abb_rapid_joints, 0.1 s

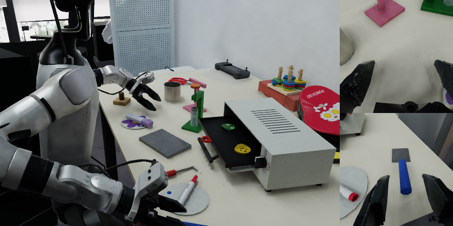R joints 56 -40 -16 -32 52 -5 -8, 163 -340 63, 88 -26 -39, -29 -96 0, 44. L joints -5 52 15 8 -21 26 -53, 305 293 32, 69 -43 -58, -53 -84 -1, 83. Camera -17 -776 510, 30 85 -42, 94 -33 0
T_ROB_R: MoveAbsJ [56.0,-39.9,-16.3,-31.7,52.0,-5.1,-8.2], vmax, fine, tool0;
T_ROB_R: g_MoveTo 44.1;
T_ROB_L: MoveAbsJ [-5.3,52.0,14.5,8.4,-20.7,26.2,-53.2], vmax, fine, tool0;
T_ROB_L: g_MoveTo 82.6;

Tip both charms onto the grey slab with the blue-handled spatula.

T_ROB_R: MoveAbsJ [52.2,-40.6,-14.6,-28.4,51.3,-4.1,-8.5], vmax, fine, tool0;
T_ROB_R: g_MoveTo 45.0;
